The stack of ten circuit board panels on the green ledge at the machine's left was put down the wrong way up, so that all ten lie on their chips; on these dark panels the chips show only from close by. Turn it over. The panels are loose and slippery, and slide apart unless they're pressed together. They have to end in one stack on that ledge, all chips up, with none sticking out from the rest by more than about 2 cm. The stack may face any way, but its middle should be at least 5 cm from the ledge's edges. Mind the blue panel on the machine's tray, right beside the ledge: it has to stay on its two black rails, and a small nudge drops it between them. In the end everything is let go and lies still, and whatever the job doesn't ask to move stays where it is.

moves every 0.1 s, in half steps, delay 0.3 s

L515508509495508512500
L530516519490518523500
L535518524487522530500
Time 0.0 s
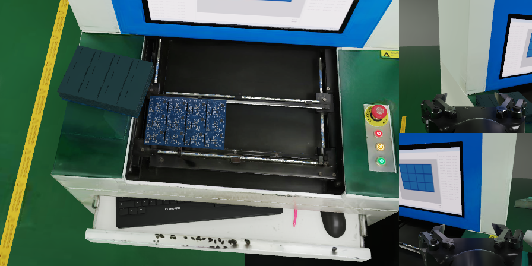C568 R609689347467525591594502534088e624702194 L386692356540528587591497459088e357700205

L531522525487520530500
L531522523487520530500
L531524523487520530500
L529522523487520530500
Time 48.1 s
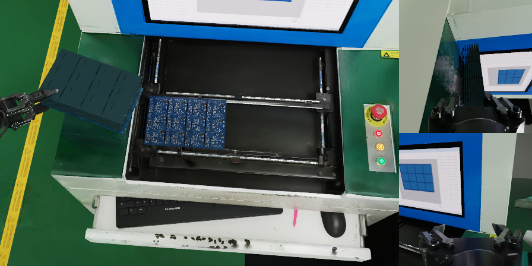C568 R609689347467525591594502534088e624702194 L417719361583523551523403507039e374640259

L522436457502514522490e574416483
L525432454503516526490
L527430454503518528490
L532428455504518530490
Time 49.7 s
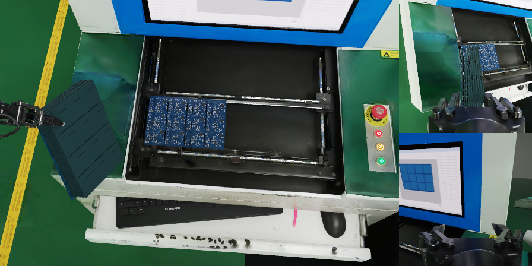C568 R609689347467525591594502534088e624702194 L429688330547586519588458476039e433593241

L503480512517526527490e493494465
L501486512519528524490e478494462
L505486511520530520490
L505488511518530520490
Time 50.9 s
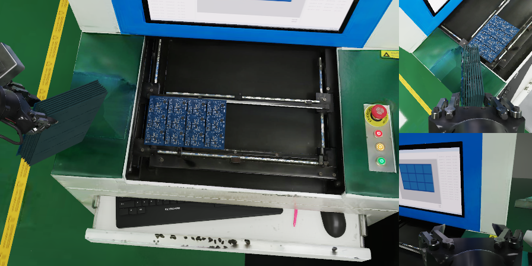C568 R609689347467525591594502534088e624702194 L427684334514593535560520422039e425591221

L505498505527532509490
L498502501527530509490
L497506497527530507490e445524454
L497508495528530505490e438530454
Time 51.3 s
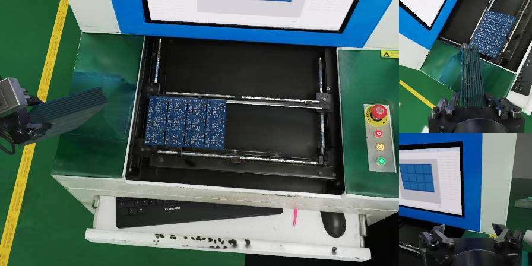C568 R609689347467525591594502534088e624702194 L425686335514588546538538416039e414594214

L501510496530530503490
L502512491532528502490
L501516487533526500490
L502520483533526500490
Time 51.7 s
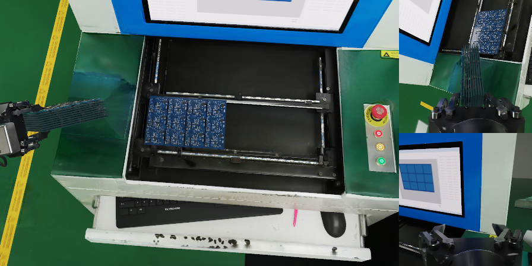C568 R609689347467525591594502534088e624702194 L424689334519581556519553417039e405597207

L503522481534524497490
L505526478536522495490
L504530476538520494490
L506536474537516492490
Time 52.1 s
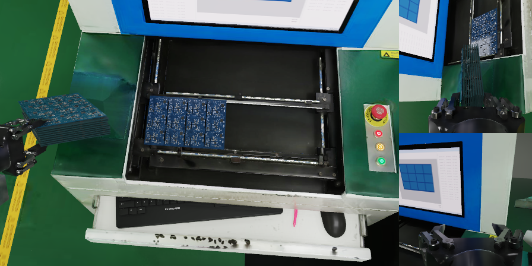C568 R609689347467525591594502534088e624702194 L424695331531567568499571430039e393606198

L507540473539512490490
L509546471538510488490
L507550471540506487490
L504554476540500487490
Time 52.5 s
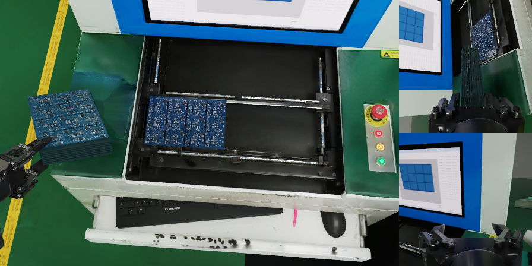C568 R609689347467525591594502534088e624702194 L424703326542547577491587452039e381617193

L505556480540498487490
L506556484536498488490
L501554489532496489490
L501544496525496493490
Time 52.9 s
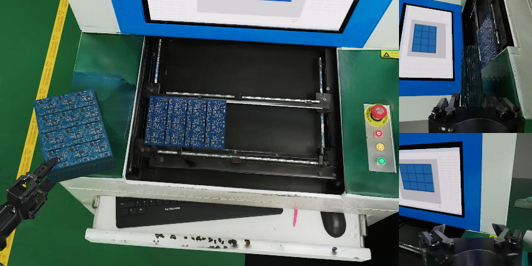C568 R609689347467525591594502534088e624702194 L425715320547521585494598479039e368632197

L504534499519498495490
L502524501512500497490
L503518503505502497490
L503504503
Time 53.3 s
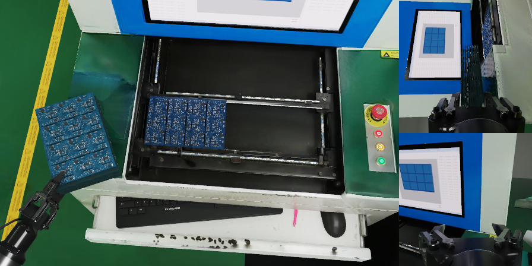C568 R609689347467525591594502534088e624702194 L425726318546503589499600498039e357650208

L505496503508500498490
L507496502508500498490
L507494502
L505496503
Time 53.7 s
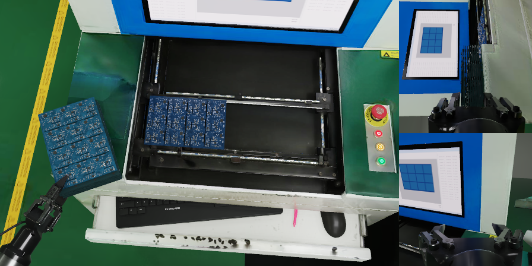C568 R609689347467525591594502534088e624702194 L425733318545501589499600499039e355657212

L504500501
L504502501
L504504501
L504508501
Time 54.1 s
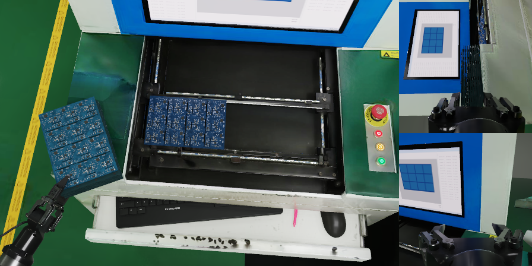C568 R609689347467525591594502534088e624702194 L425734318545499589500600501039e354660213

L504504499
L502502499
hold
hold
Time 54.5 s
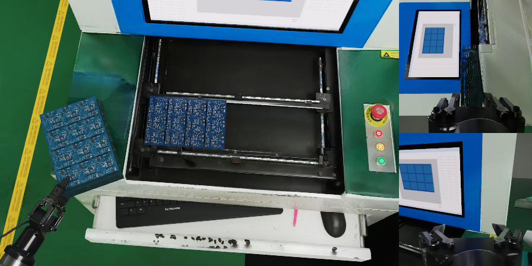C568 R609689347467525591594502534088e624702194 L425735318545498589501600502039e354662214

L502502499500502500525
L502502499500502500525
L502502499498500501522
L500500500500500500507
hold
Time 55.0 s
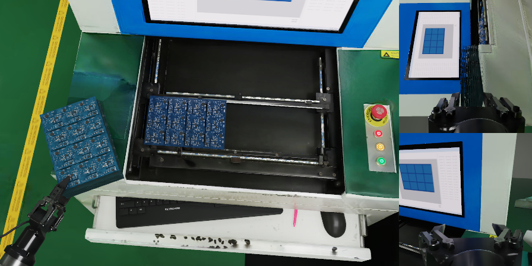C568 R609689347467525591594502534088e624702194 L425735318546498589500600502048e354662214

hold
hold
L495498489500500500507
L491498480500500500507
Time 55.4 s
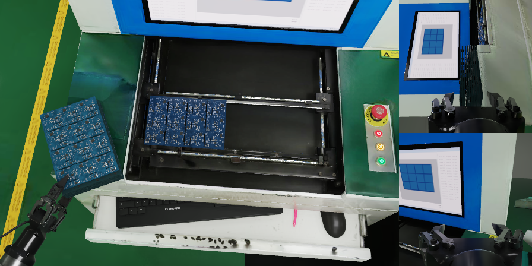C568 R609689347467525591594502534088e624702194 L425735318546498589500600502062e354661214

L479502458498500501513
L476502446498500499510
L480506462498500501507
L486504469498500501509
L484500469500500500508
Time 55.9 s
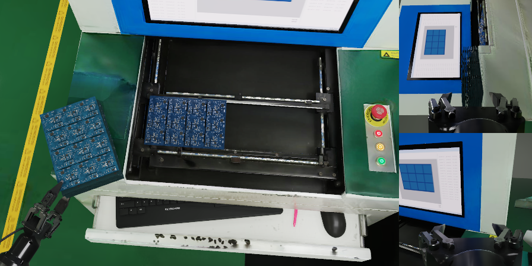C568 R609689347467525591594502534088e624702194 L422734313546497589500600503073e355658213

L482504470498498501505
L485504475
L489502482
L492502486
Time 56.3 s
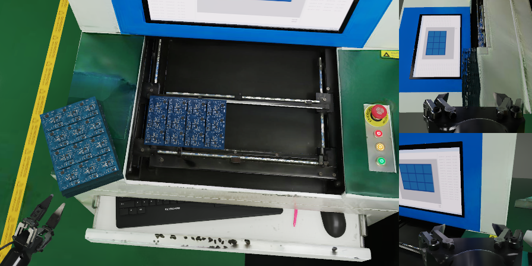C568 R609689347467525591594502534088e624702194 L419734306546498589500600502084e356654213

L493502487
L492502486
L492500486
L492502486
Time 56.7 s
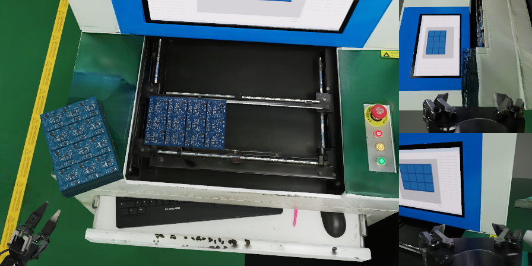C568 R609689347467525591594502534088e624702194 L417735303546498589500600502084e356652213

L493502489
L495502495
hold
hold
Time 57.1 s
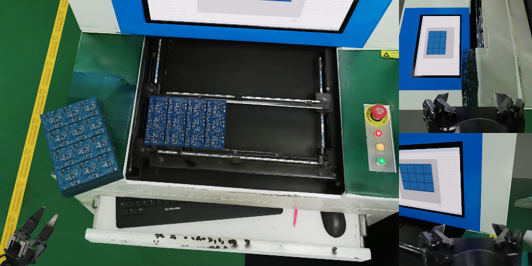C568 R609689347467525591594502534088e624702194 L416735300546498589500600502084e356651213

hold
hold
hold
hold
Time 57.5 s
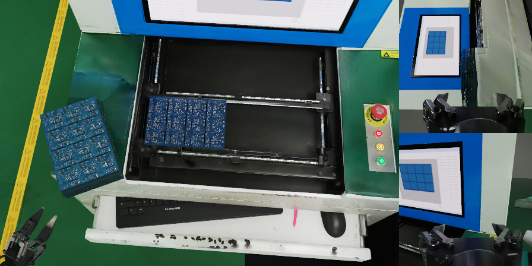C568 R609689347467525591594502534088e624702194 L416735300546498589500600502084e357651213

hold
hold
hold
hold
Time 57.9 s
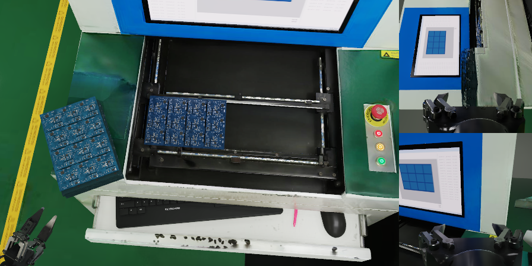C568 R609689347467525591594502534088e624702194 L416735300546498589500600502084e357651213

hold
hold
hold
hold
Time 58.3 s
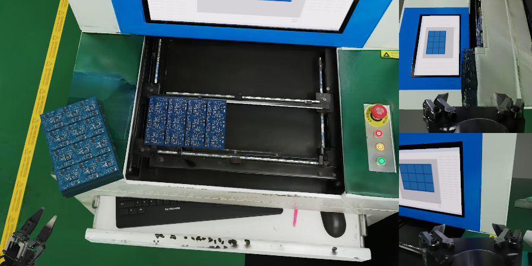C568 R609689347467525591594502534088e624702194 L416735300545498589500600502084e357651213

done
